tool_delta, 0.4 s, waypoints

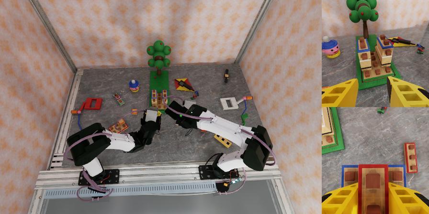R 132 807 421, 13 84 52, 98 -1 -22, 31. L -35 832 470, 18 23 96, 98 0 -19, 37. Camera 956, 0 85 52, 100 0 0

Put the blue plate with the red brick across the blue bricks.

R599495453498500480469 L500500500500500500499
